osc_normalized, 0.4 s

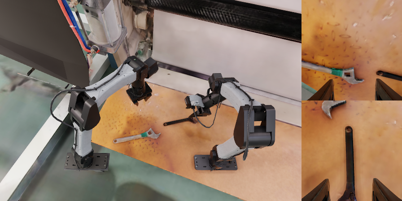R 226 -192 111, -13 64 -76, 98 20 -1, 47. L 260 52 151, -11 -3 -99, 51 -86 -3, 46. Camera -141 -4 926, 46 1 -89, 1 -100 0

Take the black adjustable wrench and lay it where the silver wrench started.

[-0.005, -0.009, -0.006, -0.011, 0.003, 0.002, 0.04, 0.000, 0.000, 0.000, 0.000, 0.000, 0.000, 0.04]
